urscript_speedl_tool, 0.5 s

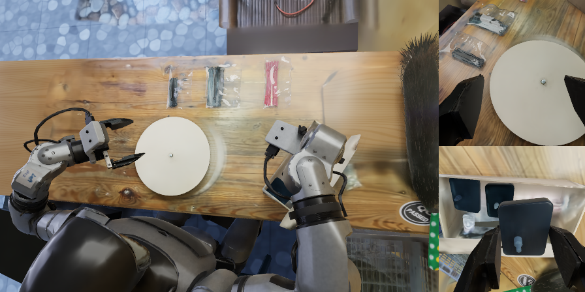R 76 602 50, 0 100 -1, 53 1 85, 46. L -311 583 101, 75 58 32, 39 -1 -92, 79. Camera 708, -18 97 13, 98 19 0

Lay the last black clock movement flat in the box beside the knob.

speedl(in_tool([-0.009, 0.006, -0.003, 0.00, 0.00, 0.11]), a=5) # right
rq_move(158) # right
speedl(in_tool([0.000, 0.000, 0.000, 0.00, 0.00, 0.00]), a=5) # left
rq_move(0) # left
